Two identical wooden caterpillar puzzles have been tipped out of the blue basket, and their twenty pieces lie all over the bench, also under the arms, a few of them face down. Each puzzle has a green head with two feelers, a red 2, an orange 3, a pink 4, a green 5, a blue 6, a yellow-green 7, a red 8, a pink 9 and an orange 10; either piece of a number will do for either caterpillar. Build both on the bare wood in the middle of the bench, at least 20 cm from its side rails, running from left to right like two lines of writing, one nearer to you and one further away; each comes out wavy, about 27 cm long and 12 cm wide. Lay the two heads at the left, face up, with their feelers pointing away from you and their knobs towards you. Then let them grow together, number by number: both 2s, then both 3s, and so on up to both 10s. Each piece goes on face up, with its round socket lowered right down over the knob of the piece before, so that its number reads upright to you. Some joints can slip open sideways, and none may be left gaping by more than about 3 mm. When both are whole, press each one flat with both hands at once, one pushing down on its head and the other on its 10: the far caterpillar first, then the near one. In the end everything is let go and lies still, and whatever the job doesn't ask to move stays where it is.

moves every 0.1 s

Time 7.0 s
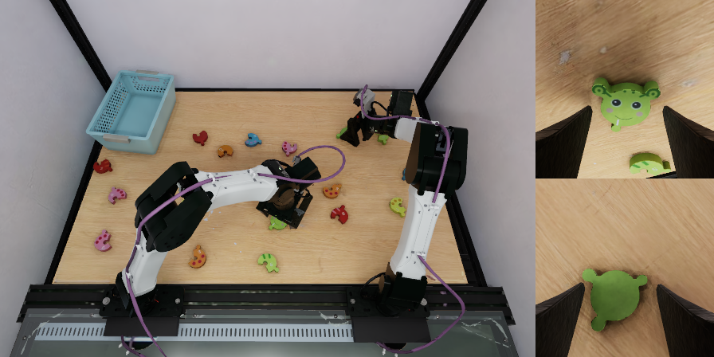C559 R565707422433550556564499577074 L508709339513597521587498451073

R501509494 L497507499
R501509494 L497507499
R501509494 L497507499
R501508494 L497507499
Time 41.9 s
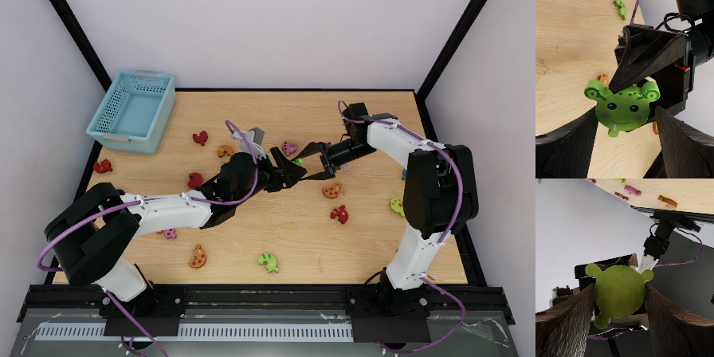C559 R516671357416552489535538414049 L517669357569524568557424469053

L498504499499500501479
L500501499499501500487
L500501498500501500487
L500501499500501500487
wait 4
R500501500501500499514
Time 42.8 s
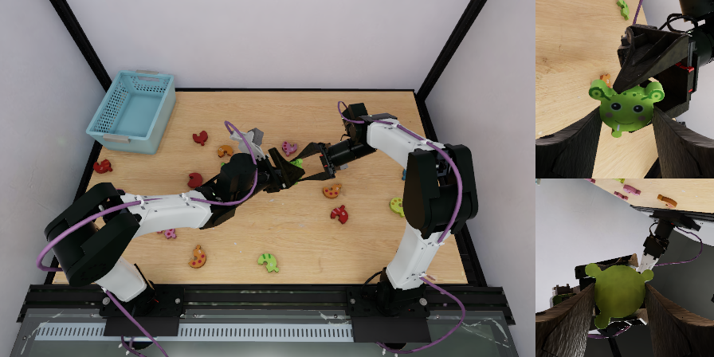C559 R516671356416552489535538414049 L517670357569525568557424470049

R500501500501500499514
R502502500500500499512
R504502500 L501497501
R512506505 L499495501
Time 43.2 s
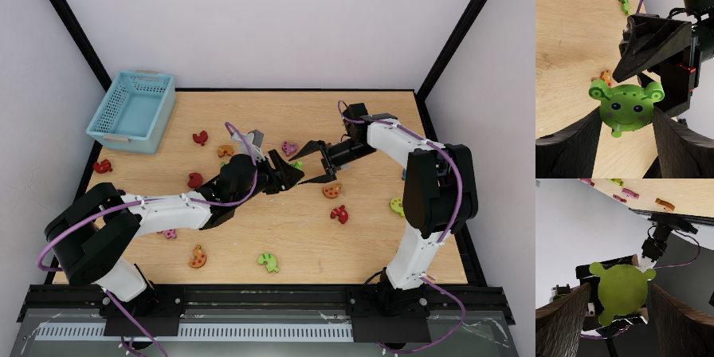C559 R517672357416554489536539415061 L517671356570526567557424470049

R520509509497499501500 L497494500
R525511513497500501500 L490493496500499501490
R525510512 L483493491
R522500503499502501500 L482492491499499502490
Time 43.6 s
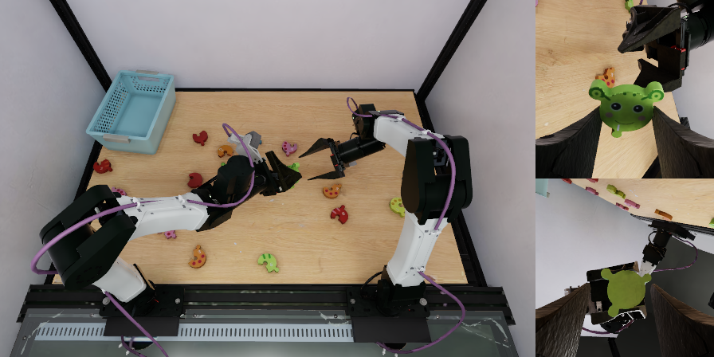C559 R524677363416554491534539414061 L514671355569527567558424471049

R520490497501505501500 L484491493499498502490
R525485493501510501500 L486498497496497506490
R531483490501514502500 L483508497492496510490
R534484490501515502500 L475517496488494515490
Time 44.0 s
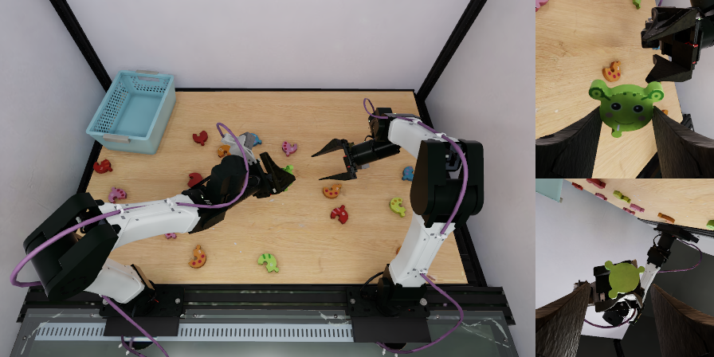C559 R533676363416554499526540412061 L510672352567534566562426475049

R533487492501515502500 L470518495486493517490
R526492492500512502500 L468516495485492518490
R522496491499511502500 L468514496485492519490
R517497491499509502500 L467517495484491520490
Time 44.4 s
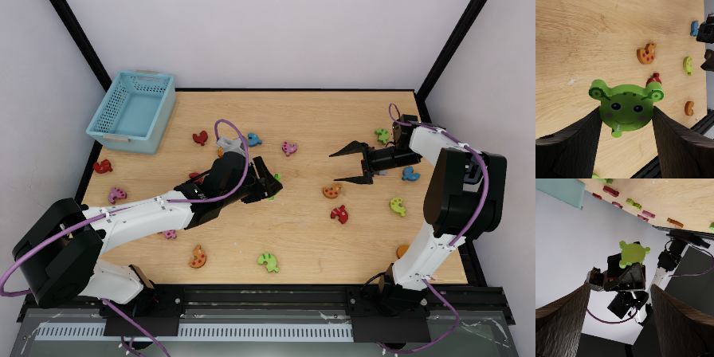C559 R543676362416554511514540410061 L501679350556555562575435489049

R515497491499509502500 L466522494483491521490
R512497492499508502500 L465524492483491522490
R511498492498507502500 L464525492483491522490
R509497493498506502500 L464525492483491522490
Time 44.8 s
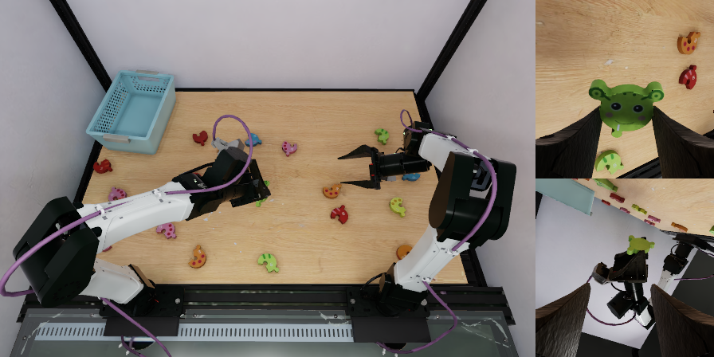C559 R548677361417554516508540409061 L493686348542573554586449502049

R507498493498505502500 L463525492483491523490
R505497493498504502500 L463522492483491523490
R503497493498504502500 L463519492484491522490
R501495493499503502500 L462519492484491522490
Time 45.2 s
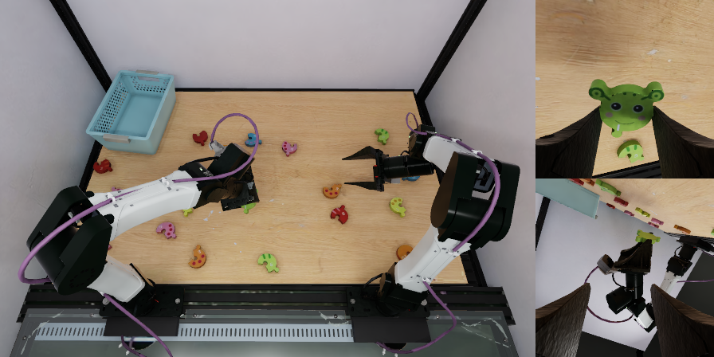C559 R551678361418554519504539408061 L484693346524587543594467514049

R499495493499502502500 L461519491484491523490
R498494494 L463518492485491522490
R497493494 L466516492486492521490
R497493494 L471515494489493518490
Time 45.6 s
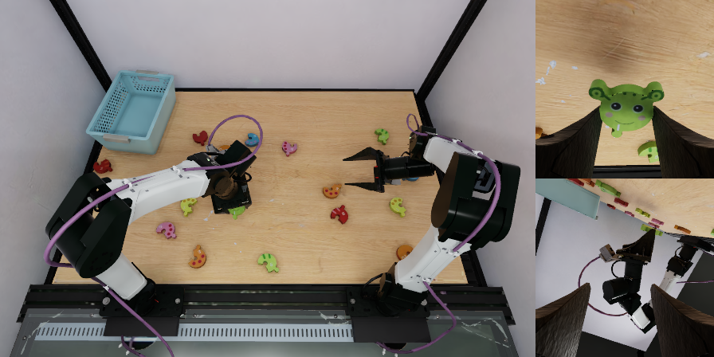C559 R551678360418554519504539408061 L476700343506595530596486522049

R497493494 L475515496491494516490
R498494495 L482516499495495512490
R498495497 L487515501498496508490
R499497499 L491511503500497506490
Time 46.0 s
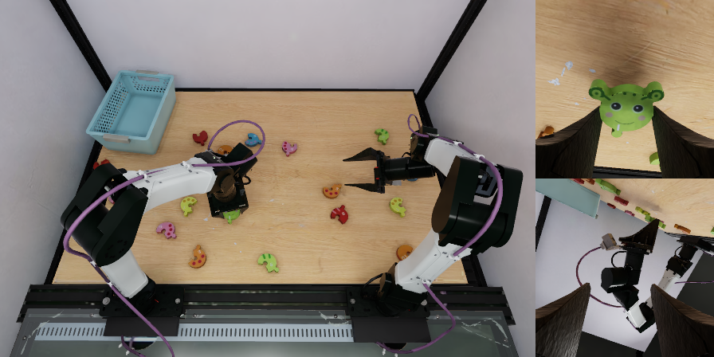C559 R551677359418554520503540408061 L473705342498597524597495525049

R499499499 L493510503501497505490
L492512502500497505490
L491512500500497505490
L490512499500497505490
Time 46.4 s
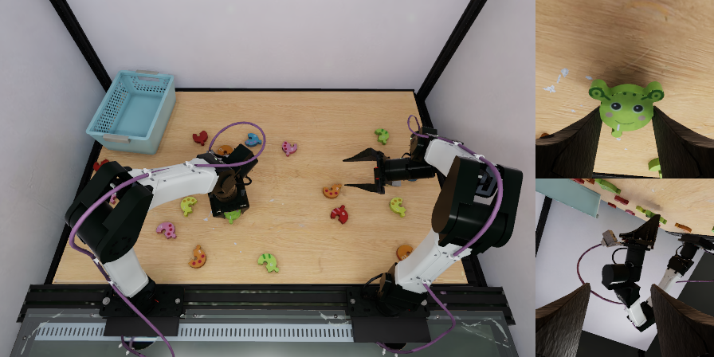C559 R551677359418553520503539408061 L473707343498597524597495525049

L490511499500497505490
L491510499500497505490
L491511499500497505490
L490509498499497506490
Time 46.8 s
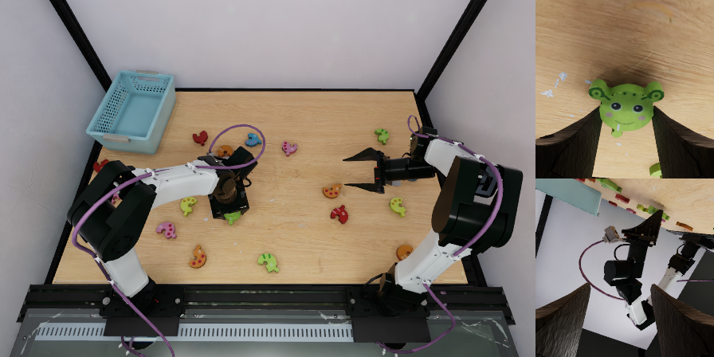C559 R551676359417552520502539408061 L473709343498597524597495526049

L490508498499497506490
L491506498499498506490
L491504499500498505490
L491503499500498505490
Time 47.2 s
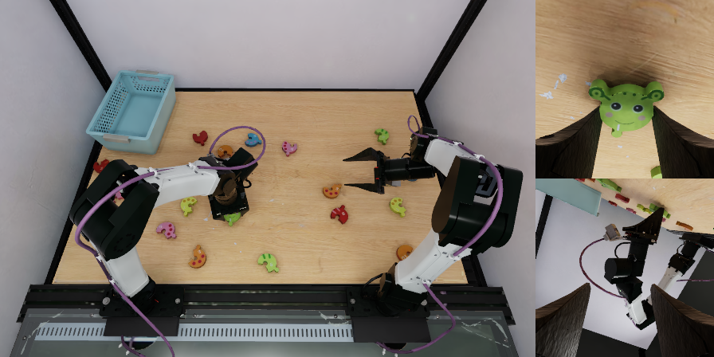C559 R551676359417552520502539408061 L472710343498597523597496526049

L491503499500498505490
L491503499500498505490
L491503498500498505490
L493502498499498504490
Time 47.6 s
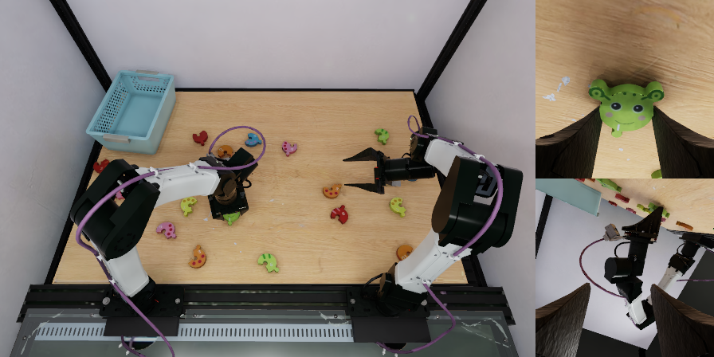C559 R551676359417552520502539408061 L472711343496597524596497526049

L494501497499499503490
L496501496
L498500497
L499500498
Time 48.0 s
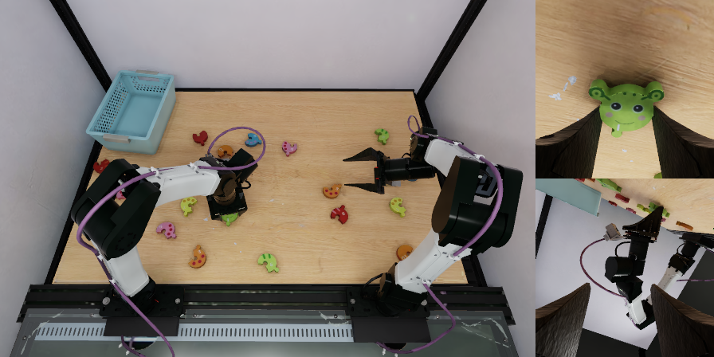C559 R551676359417552520502539408061 L470711343493597524596500528049

hold
hold
hold
hold
L501498500500500500528
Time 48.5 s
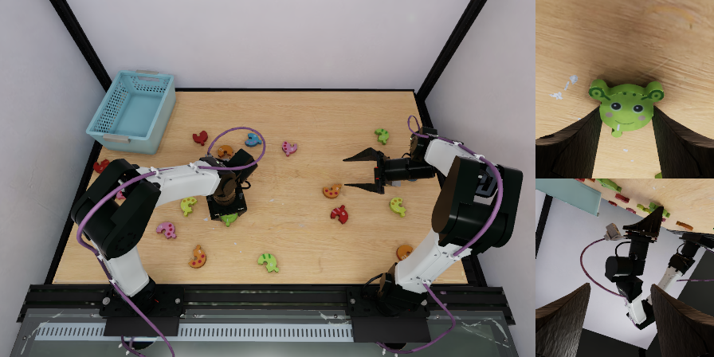C559 R551676359417552520502539408061 L470711343493597523596500528049

L501497500501500499528
L501495500501500499523
L502492501
L505476504504500496500
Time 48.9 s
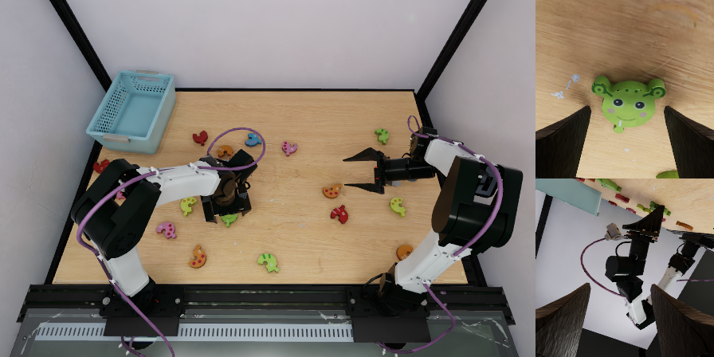C559 R551676359417552520502539408061 L469711342492597523596501528076

L508461507508500493500
L511449511511500491500
L514442515514501489500
L503455517513501492500
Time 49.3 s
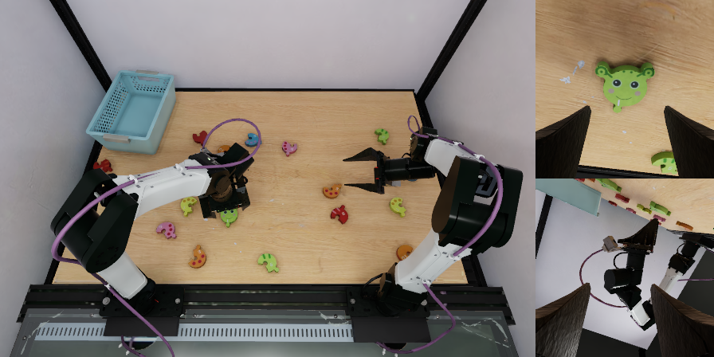C559 R551676359417552520502539408061 L470701343498596529596494527076

L492470517511501496500
L478478521511500500500
L467481524512499503500
L468483524512500503500
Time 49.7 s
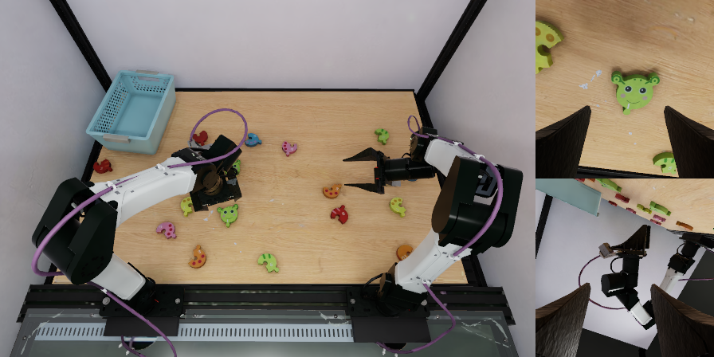C559 R551676359417552520502539408061 L465696346497594535595492530076

L467481525514501503500
L467480527514501503500
L463480527514501504500
L473482525513501503500
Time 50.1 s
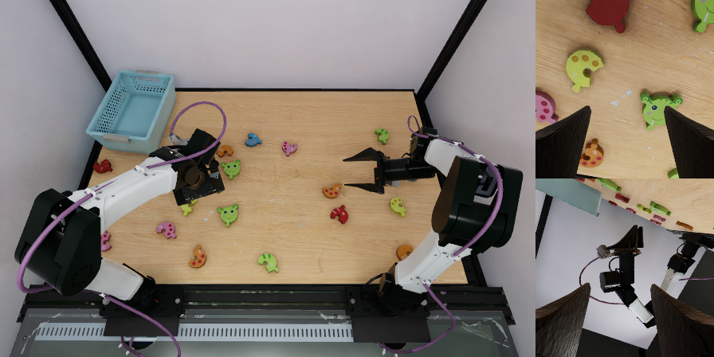C559 R551676359417552520502539408061 L451693352491590542594494534076

L472483525513502503500
L471484525513502504500
L463483528514501504500
L471483525513501503500
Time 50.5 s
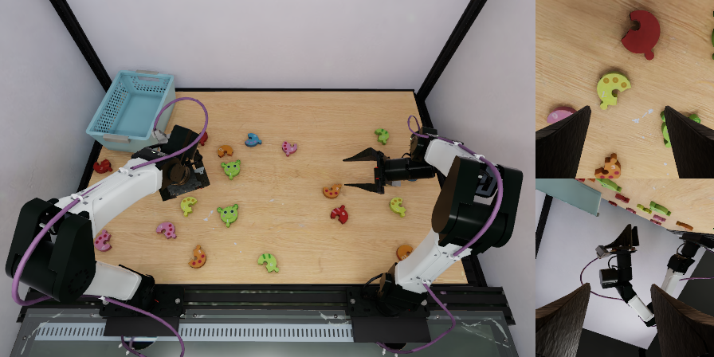C559 R551676359417552520502539408061 L440692355486587546593496537076

L472483526514501504500
L471483528514502504500
L464483530515501505500
L470483527514501504500
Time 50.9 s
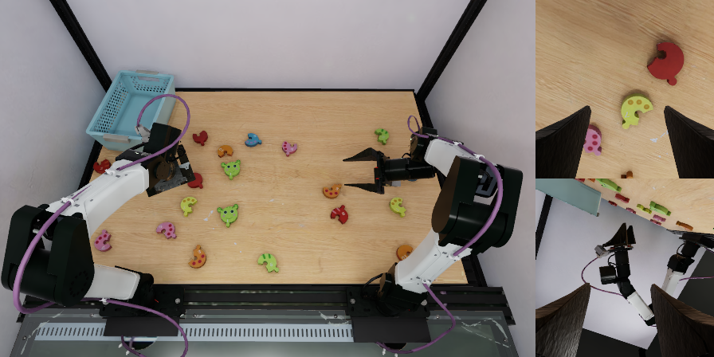C559 R551677359417552520502539408061 L429691359480584551592497540076

L471483528515502504500
L470484530515502504500
L464485532516501505500
L473484529514502503500
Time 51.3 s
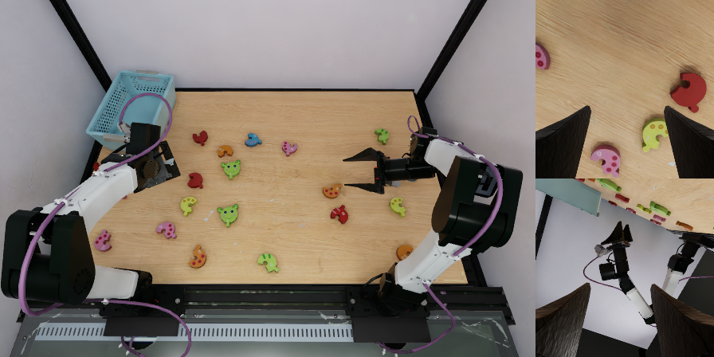C559 R551677359417552520502539408061 L418691363474580555590499544076

L475485529514503504500
L473486531514503504500
L466489532514502505500
L470491529512502504500
